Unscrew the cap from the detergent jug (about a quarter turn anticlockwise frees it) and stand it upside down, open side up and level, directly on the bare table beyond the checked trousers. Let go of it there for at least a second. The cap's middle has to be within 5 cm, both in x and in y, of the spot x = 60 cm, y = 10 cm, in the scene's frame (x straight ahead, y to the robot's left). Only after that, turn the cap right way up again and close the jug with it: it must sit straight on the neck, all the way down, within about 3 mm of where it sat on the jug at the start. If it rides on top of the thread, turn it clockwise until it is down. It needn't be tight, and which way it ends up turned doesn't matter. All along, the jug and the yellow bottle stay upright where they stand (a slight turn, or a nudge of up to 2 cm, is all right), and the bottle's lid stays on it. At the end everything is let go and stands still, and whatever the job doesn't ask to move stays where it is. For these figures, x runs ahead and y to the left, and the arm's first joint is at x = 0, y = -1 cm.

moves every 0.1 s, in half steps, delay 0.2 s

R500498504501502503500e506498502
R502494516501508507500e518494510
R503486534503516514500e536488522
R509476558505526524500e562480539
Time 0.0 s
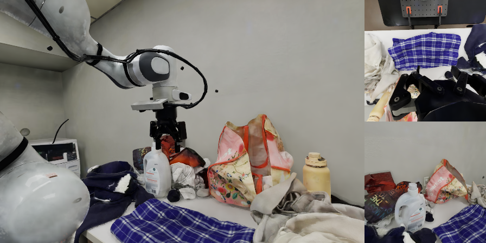C501 R490532400498600504422495563088e423454300

R514468582506538533500e585474561
R523466601503548540500e605472587
R536468617496556546500e616474613
R548474630489562547500e621480641
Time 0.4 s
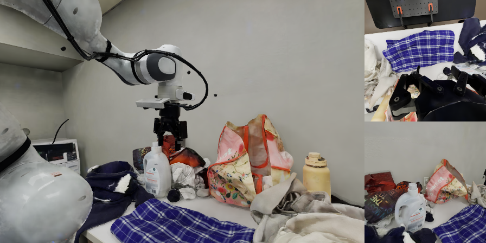C501 R491530407489599509431486571088e429452304

R558482643482568544500e617492668
R566490655475572539500e603506690
R566496664469574533500e584522706
R563500671466574525500e562540716
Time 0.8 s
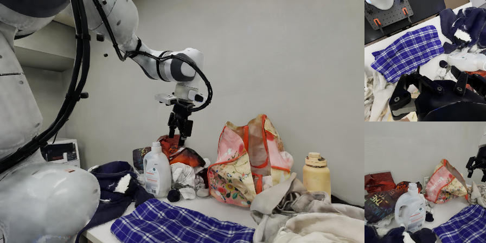C501 R497527423472595514460475588088e443450318

R552500677465572516500e541558719
R534496683464570504500e513572720
R510488695462566493500e482588720
R475482700465556481500e456600709
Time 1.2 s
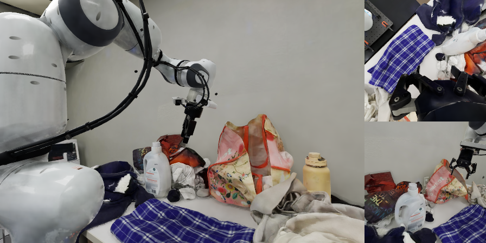C501 R504528445464592514497484599088e452453343

R442482692468544472500e438608691
R413484678471536464500e425612666
R388484661475528461500e420612640
R370488641479520461500e421606617
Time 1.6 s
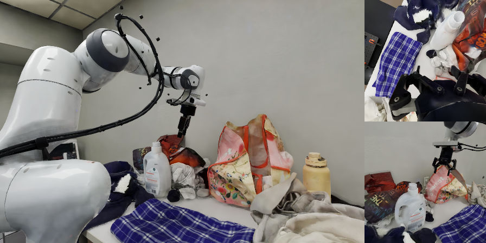C501 R499526472472596509524498597088e447464369

R367494618485514463500e429598594
R375500593488510467500e440586572
R399504566492508473500e454570553
R433502541493506480500e474552537
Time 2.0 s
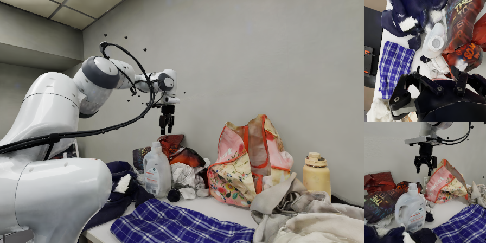C501 R478525493489599503533501594088e435476384

R470500520496504490500e493532523
R495494507497504497500
R504492500
R504490500
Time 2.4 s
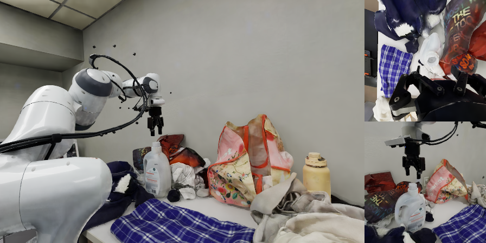C501 R467527500501600500534499594088e428483389

R500490500
R496492500
R497494501
hold
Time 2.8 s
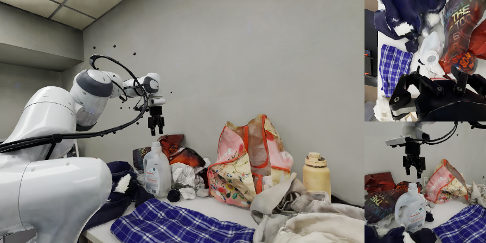C501 R468526500500600500535500594088e429484390

hold
hold
hold
hold
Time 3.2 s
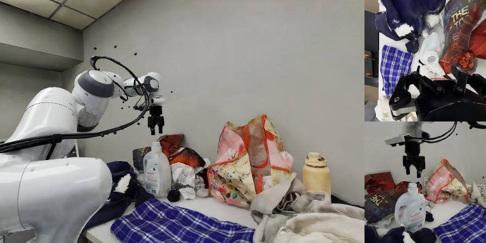C501 R467525500500600500536500593088e430484390

hold
hold
R491516496500500500483
R483532495500500500483
R483552495500500500485
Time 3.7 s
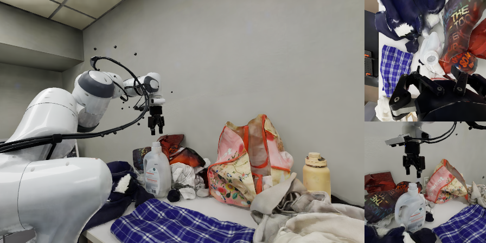C501 R468526500500600500536500593087e430485391

R486562496503500499495
R494558498
R500552496
R502544494
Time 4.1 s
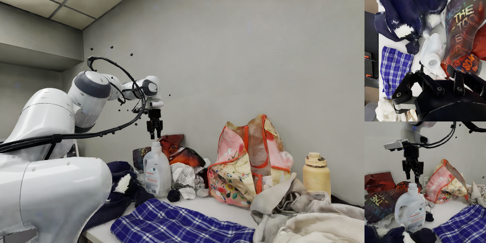C501 R465531500500600499536501593071e427485390

R504532495
R504524495
R503520497502494501500
R502514496502494501460
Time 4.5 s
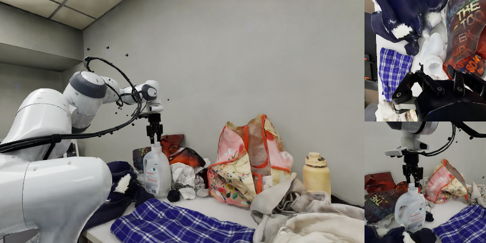C501 R465536500500600499538501592071e424485390

R501512498502494501460
R501510498504494502460
R501510498504494502460
R501510498504494500460
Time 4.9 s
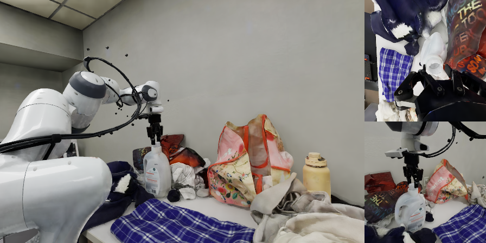C501 R465537499500600498538501592054e423485390

R499510497502494501460
R499510497502496501460
R501510498502498501460
R501510498
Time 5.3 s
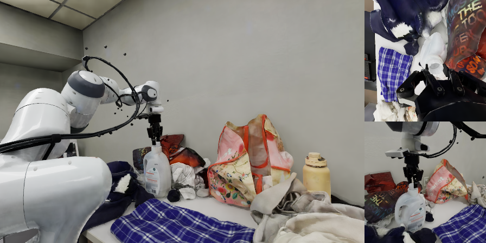C501 R466537499500600500537500593046e422485389

R501510498
R501510498
R501510498
R500510500498476499490
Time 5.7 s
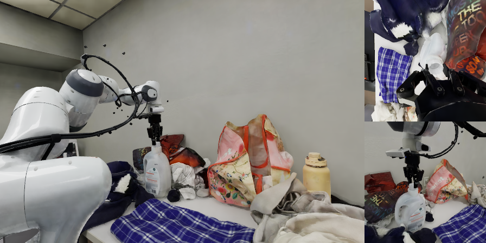C501 R465537499500600501536499593046e422484388

R500510500498452499490
R502510501498414499490
R502510501499388497490
R502510501499366497490
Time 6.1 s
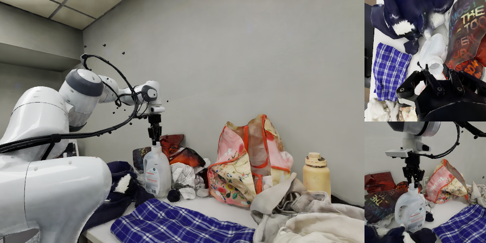C501 R465537499499600501522499597046e422483388

R502510501498354499490
R502510501498350499490
R502510501497350501490
R500506500497378501490
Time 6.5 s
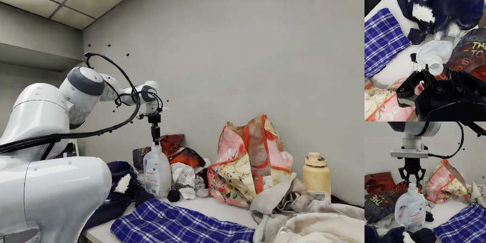C501 R465537499500600501457499591046e423482387

R500504500498406499490
R499500502498426499490
R499498502498436499490
R499496502498440499490
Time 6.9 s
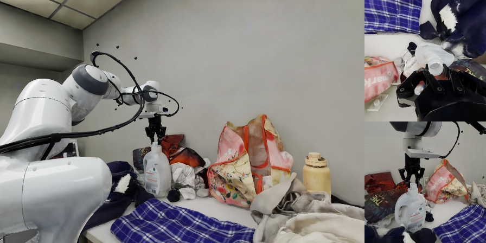C501 R465537499500600501413499549046e425480386

R499498502498440499490
R499500502498422499490
R501502503498404499490
R500504500496388498490
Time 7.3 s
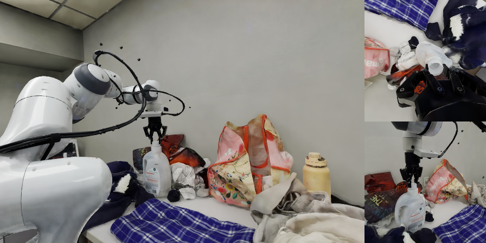C501 R465536499500600501402499520046e426478385

R500506500496378498490
R500506500496412498525
R500506500496448500525
R500508500496476500525
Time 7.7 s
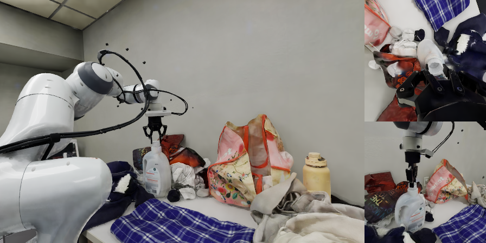C501 R466535499500600501406500466046e428477385

R504502500496490498518
R513490501499496497509
R516482502
R514480502
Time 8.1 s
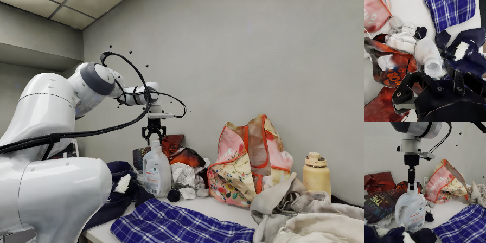C501 R464539499498600500413498451070e429477385

R509482504
R502486501
R496492498
R495496496
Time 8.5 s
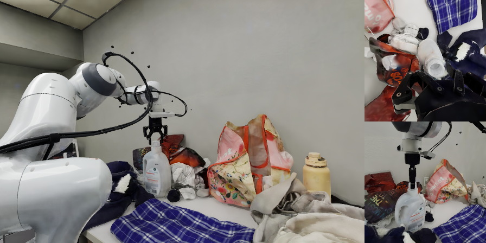C501 R466537499500600500413500451071e430478385

R495500496
R497502497
R498502499514504508500
R499502502528504516500
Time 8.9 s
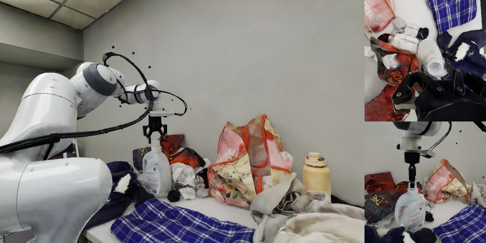C501 R465536499499600500413500450071e430477385

R496502500542502524500
R488504493550500531500
R485504485553498535500
R482508480552498537500
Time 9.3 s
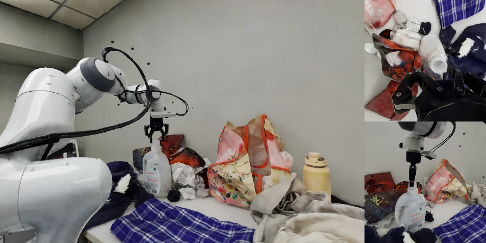C501 R467535502496599512413502452071e430473381

R484510476552498537500
R483512478553500535500
R485510479553500533500
R490508478554500531500
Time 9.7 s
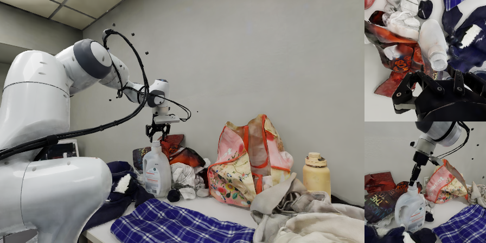C501 R466534503481591536413501451071e432464370

R494508478554502531500
R502508479553502529500
R508508480553504529500
R513508479552504526500
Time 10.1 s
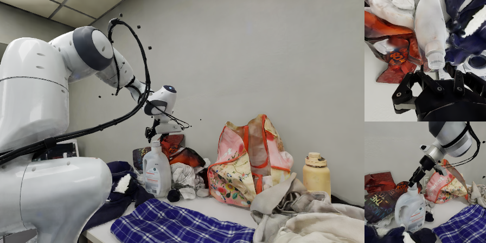C501 R463534504466574557414499450071e436459362

R515508480551506523500
R515508480551506523500
R513508479550506525500
R515508480550506525500
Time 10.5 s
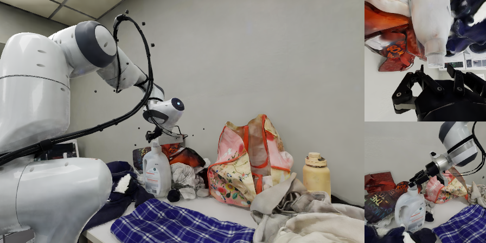C501 R462533504456551574414499449071e439457359

R518510482550506525500
R522512483548506524500
R525518487548508524500
R525524491548508524500
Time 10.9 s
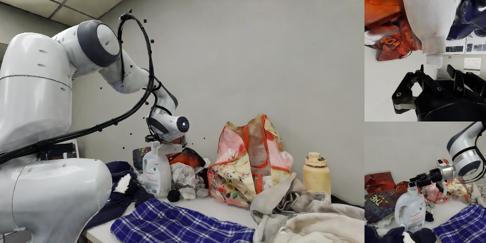C501 R461530503449523583414498448071e442457360

R525526493548510524500
R526530494546510524500
R528530494546512524500
R530528495546512524500
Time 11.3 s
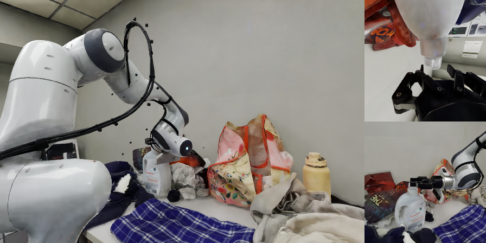C501 R460529502447493585415498447071e443461366

R531528498546512524493
R531530498546512524493
R528534501531512513486
R524538504516510504491
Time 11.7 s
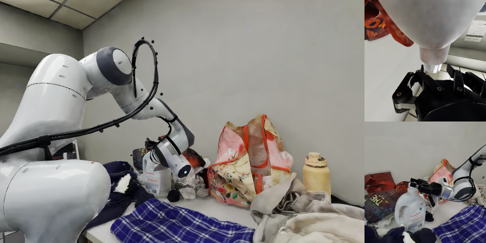C501 R461527501451464580415498447066e445468376

R523536507505510498494
R521526507502510496500
R520524504500510496500
R521524502500510496500
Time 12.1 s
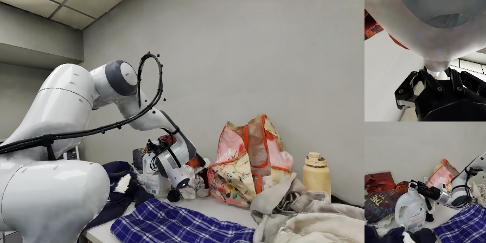C501 R461529501454453576415498447055e446474382

R521526502500510496500
R519526501499510497500
R515520500499506497500
R509512499
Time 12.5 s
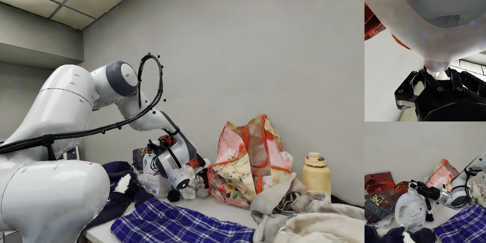C501 R463530502455453576414500449055e446475383

R505502498
R503494499
R501494498
R498494499
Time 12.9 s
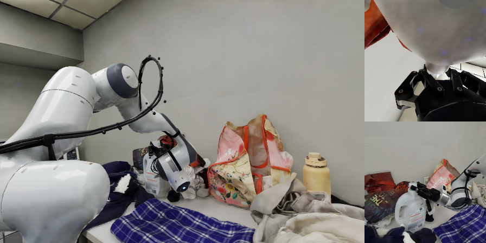C501 R464533502457454578413500451055e446476384

R496494498
R496496500
R496496500
R497496501
hold
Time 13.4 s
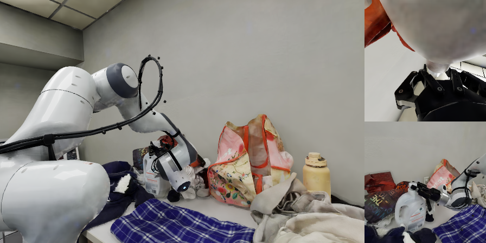C501 R464533502457454577413500451055e446476384

hold
hold
hold
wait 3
R500502500497500501460
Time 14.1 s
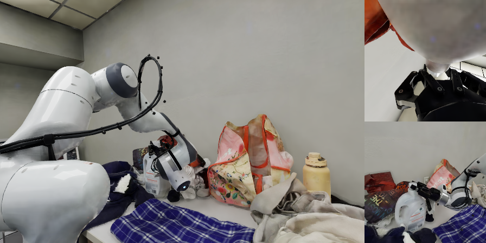C501 R464532502456454577413501451055e446476384

R500502500497500501460
R500502500497500501460
R500502500497500501460
R500502500497500501460
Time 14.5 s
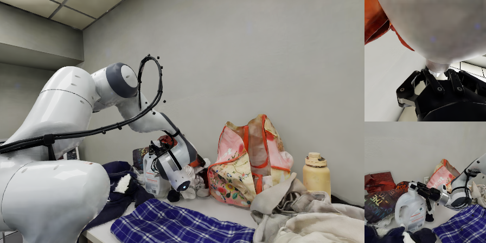C501 R464532502456454577413501451045e446476384

R500502500497500501460
hold
hold
hold
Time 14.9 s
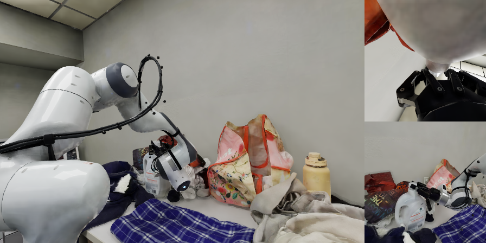C501 R464532502456454577413500451045e446476383

hold
R499490497
R499480497
R499464497
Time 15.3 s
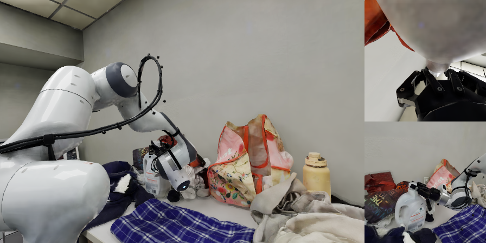C501 R464532502457454578413499451045e446475383

R499454497
R507456479487494505490
R512462462473490513490
R520474448462486519490
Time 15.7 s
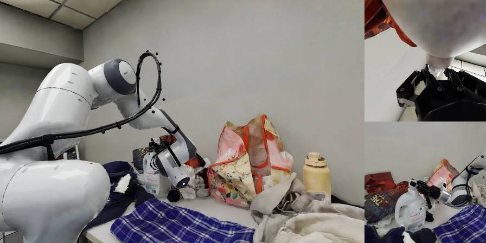C501 R464528502457454578413499451045e446473380

R523478438457484525490
R526486442457484530490
R526492448457484530490
R526502459458486533490
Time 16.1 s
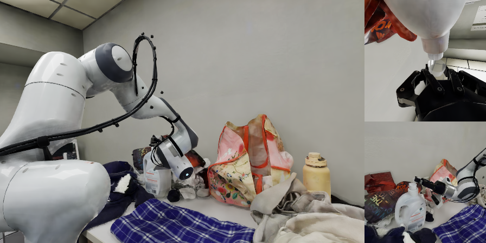C501 R468525497456465583417481448045e446465372

R528510464458486533490
R528518468458486533490
R527522470459488535490
R529528471459488535490
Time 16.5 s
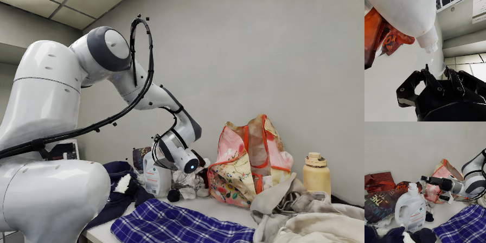C501 R473526491456477587425455450045e448460364

R531530472459490535490
R533534473461492536490
R535536473461492536490
R534538475461494538490
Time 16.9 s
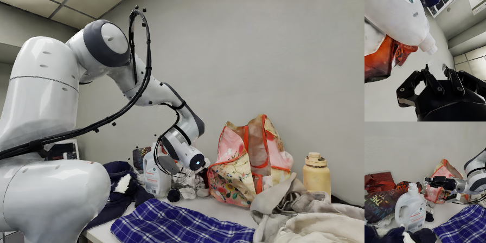C501 R478530487456487589438432460045e449458360

R534540475461494538490
R533542477462496539490
R533544477462498539490
R533548479462498539490
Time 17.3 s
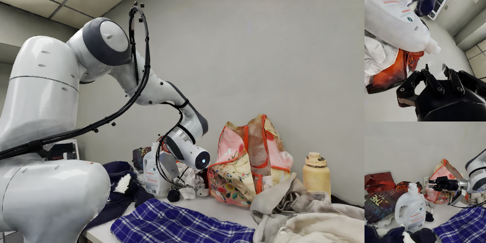C501 R483537483457497590454415475045e450458360

R533550479461500538490
R534554481461500538490
R534556481461502538490
R533556483462502540490
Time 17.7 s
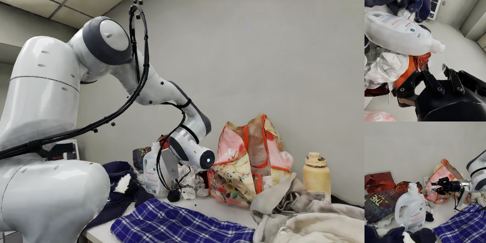C501 R488543479458506590473404493045e451458360

R535558484462504540490
R534558486462504539490
R534558486461506538490
R533556488461508538490
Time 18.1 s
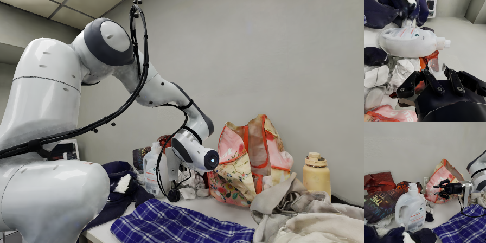C501 R492550476459514590494401513045e452459361

R532554490461508538490
R532552490462510539490
R534554490462510539490
R536556491462512539490
